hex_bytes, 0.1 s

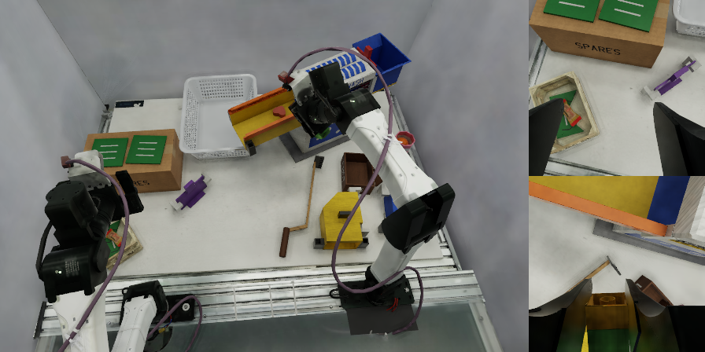R 119 669 563, -30 74 60, 73 -24 65, 31. L -351 631 329, -21 43 88, 97 1 23, 82. Camera 932, -1 86 51, 100 1 0

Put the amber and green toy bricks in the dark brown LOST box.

7728408218977EB7DDBF47FF7F97FF800800800014
